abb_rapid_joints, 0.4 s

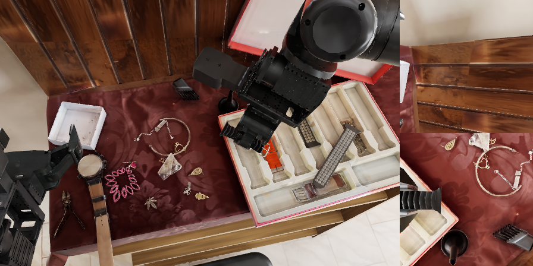R joints -100 -40 98 -101 -129 74 -30, 410 -114 44, 9 14 -99, 78 -63 -2, 23. L joints 5 9 10 -155 19 76 0, 465 230 122, 95 -13 -27, -14 -99 0, 107. Camera 162 23 627, 42 -9 -90, -20 -98 0
T_ROB_R: MoveAbsJ [-99.9,-39.9,98.4,-100.8,-128.8,74.0,-30.2], vmax, fine, tool0;
T_ROB_R: g_MoveTo 23.1;
T_ROB_L: MoveAbsJ [5.3,9.0,9.8,-154.8,19.4,75.8,0.0], vmax, fine, tool0;
T_ROB_L: g_MoveTo 107.4;

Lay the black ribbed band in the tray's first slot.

T_ROB_R: MoveAbsJ [-106.2,-44.6,112.3,-112.0,-168.8,33.0,-67.9], vmax, fine, tool0;
T_ROB_R: g_MoveTo 5.8;
